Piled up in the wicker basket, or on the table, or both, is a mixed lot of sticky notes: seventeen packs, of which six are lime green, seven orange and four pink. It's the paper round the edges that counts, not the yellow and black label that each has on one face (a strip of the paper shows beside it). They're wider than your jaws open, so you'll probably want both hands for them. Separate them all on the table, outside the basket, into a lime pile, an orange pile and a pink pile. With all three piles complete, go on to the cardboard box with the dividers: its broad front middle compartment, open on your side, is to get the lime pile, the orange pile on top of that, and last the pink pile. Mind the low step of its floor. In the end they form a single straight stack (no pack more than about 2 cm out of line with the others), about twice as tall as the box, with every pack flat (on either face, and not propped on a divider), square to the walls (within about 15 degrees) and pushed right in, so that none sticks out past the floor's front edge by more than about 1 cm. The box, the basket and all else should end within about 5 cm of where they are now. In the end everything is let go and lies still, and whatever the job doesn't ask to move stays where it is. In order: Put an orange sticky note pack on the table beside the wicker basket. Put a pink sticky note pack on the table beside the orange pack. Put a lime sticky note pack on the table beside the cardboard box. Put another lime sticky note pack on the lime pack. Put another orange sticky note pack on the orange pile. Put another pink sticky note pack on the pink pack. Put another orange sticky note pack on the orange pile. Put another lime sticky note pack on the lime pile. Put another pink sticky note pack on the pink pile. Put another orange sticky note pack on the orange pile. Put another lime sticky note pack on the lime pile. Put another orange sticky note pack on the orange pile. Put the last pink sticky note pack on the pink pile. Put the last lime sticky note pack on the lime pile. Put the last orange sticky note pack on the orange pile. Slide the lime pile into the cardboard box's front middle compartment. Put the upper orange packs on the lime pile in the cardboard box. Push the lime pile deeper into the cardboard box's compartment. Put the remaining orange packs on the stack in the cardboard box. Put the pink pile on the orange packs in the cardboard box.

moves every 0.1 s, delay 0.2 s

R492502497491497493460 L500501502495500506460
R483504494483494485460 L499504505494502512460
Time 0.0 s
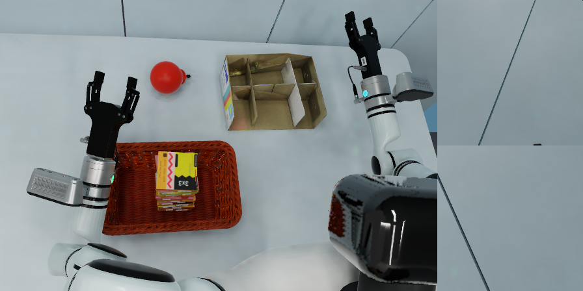C565 R602665404482481596586544525062e611640289 L476657348515455588588465467062e480647260

R489500491487499488460e504523440 L502502502493498508460
R485495487486499484470e527512451 L502503502489499510470e496502428
R484503484483496481483 L502503504483499517483e493500413
R490502486487494474500 L503498502480500522500e485493408
R504500491493495479500 L514493499485502512500e486490431
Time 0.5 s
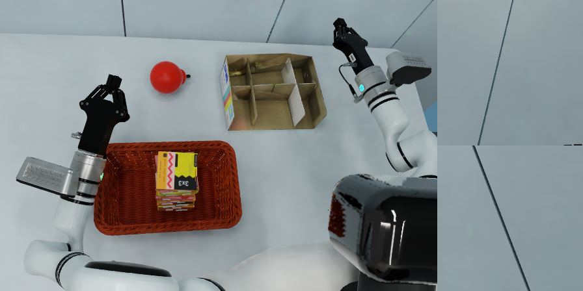C565 R589667401469509595590534526001e617644273 L475660351524469592593480469001e484648252

R503499492492494477500 L513497496484503515500e478485446
R480503482487488475500e539422566 L500510495482505525500
R467493481488482474500 L493512495482507530500
R465493476489480473500 L501513492480513532500
R455495467489476473500 L502514489480517536500
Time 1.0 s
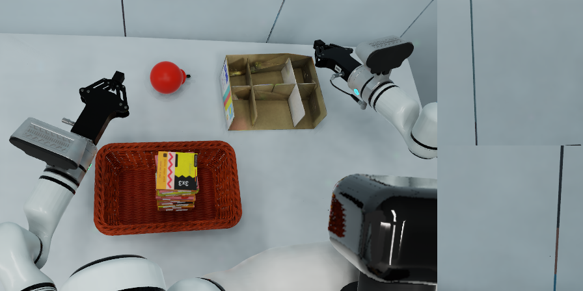C565 R578674389463546581592504540000e647618292 L479660351535508593593504464000e471641228

R454493467491476478500 L502512487483519534500
R456492468492477482500 L503510486485520530500
R452497457491473483500 L506513482483524529500
R447498449490470483500e446460515 L509514478482529529500
R447497448491471487500e453478508 L509512477483529525500
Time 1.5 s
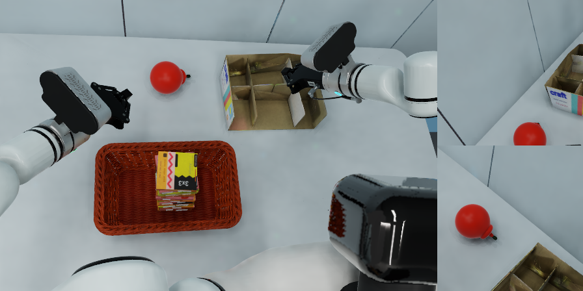C565 R558678368462578550562481576000e632584315 L482668344544558568567529432000e438615234

R453503445489475490500 L508511478484526520500
R459506444490476491500 L511512476484526516500
R457505442490476493500e467517504 L513512474484526514500
R463507443488485495500e473527504 L514510475483517509500
R473511446486495495500 L515509477483509506500
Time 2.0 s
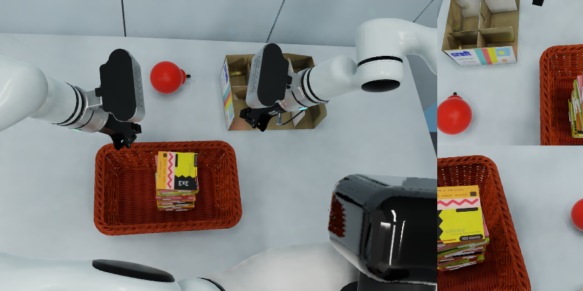C565 R535678341464592516510487599000e609573320 L487677329538590522513518403000e432598262

R479509455492497497500 L513509480490505503500
R477505461 L512507483497503501500
R487503478e488508499 L505505489
R495500492e498509500 L501502497
R502502500
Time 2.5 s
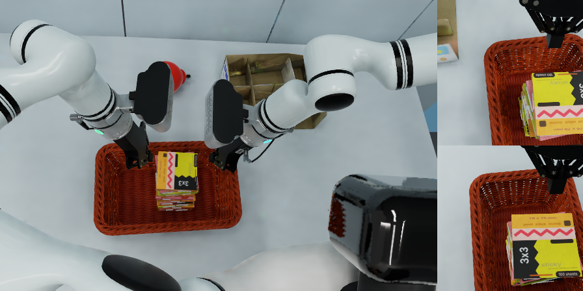C565 R521681319468595500501500600000e597580320 L493681318532595499499500400000e436597275

hold
hold
hold
R497510497 L501510497
R494520495 L501520494
R494524494 L502523494500499500500
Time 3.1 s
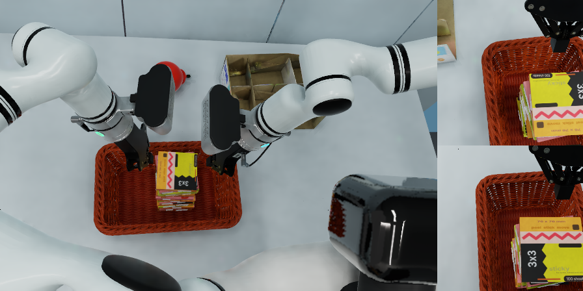C565 R521682318468595500500500600000e596582320 L493682318532595500499500400000e436598274

R494522495 L504522497
R496513497e499521499 L504513498
R495504498e500517499 L505504499
R496502499 L506500501
R495501499 L507499500
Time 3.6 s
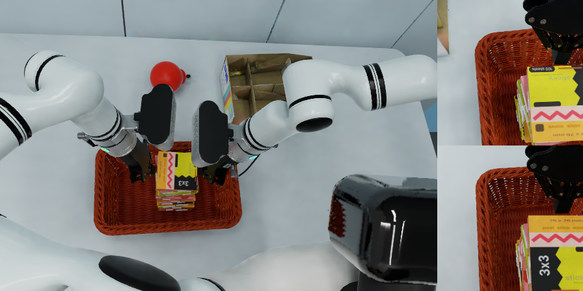C565 R518691316468595500500500600000e593590319 L494691316531595500500500400000e437603273

R493498500 L507498500
R492495500 L508495500500501498500
R491492499500499502500 L509492500500501497500
R490484499500499504500 L509484500500500497500
R489476499500500504500e505494502 L510478501500500497500
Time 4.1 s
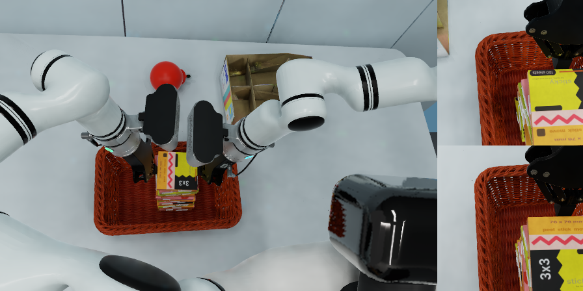C565 R517691316470595500501500600000e592591319 L495691316531595500500500400000e437603274

R490482500500500503500 L510484501501501497500
R490491500500499503500 L510493500501501497500
R490494499500500503500 L511496500500501497500
R490494499500500504500 L510496501500501497500
R490494499500499504500 L510496500500500497500
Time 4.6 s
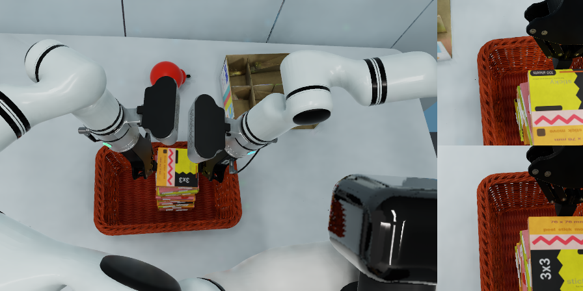C565 R517687316469595500500500600000e593590319 L495686316531595500500500400000e436601274

R490495499499500503500 L510496500500500497500
R489495499499500503500 L510496500500501497500
R489495499500499503500 L510496500
R490494498500499503500 L510496500
R501492499500499503500 L521494500
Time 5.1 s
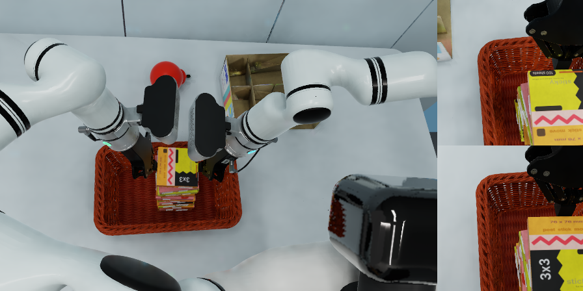C565 R517687316469595500501500600000e594590320 L495686316531595500500499400000e437601274

R512490500500499503500 L532492501501500497500
R529496503500499503500 L549497503501500497500
R539501504500499504500 L560503504501500497500
R545505505500499503500 L566505504502502497500
R546507505500499503500 L567507504502502497500
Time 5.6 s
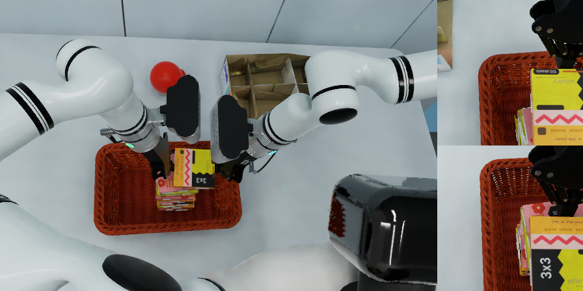C565 R528686316469595499498500600000e603589320 L506687316531595500504498400000e441603280

R546509505500500503500e555510490 L567509504501501496500
R546510505500500503500e555512485 L567510503501501496500e544526523
R544517503499500503500 L565516502501501497500e546528518
R542522502499500503500 L562521500501501497500
R536529503499501503500 L556528500501501497500
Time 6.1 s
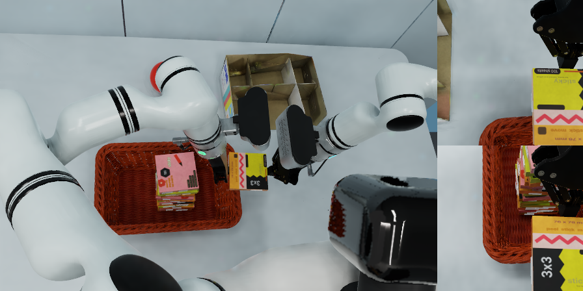C565 R556694318469595499495500600000e629592316 L534694318531595501506499400000e459614293

R531535504500501503500 L552533501500500496500
R523541502500501503500e520536477 L544540499500500496500
R516546501499501503500e513543477 L537544498500501497500
R507549496498502503500 L528544497
R501547496498503503500 L522543497
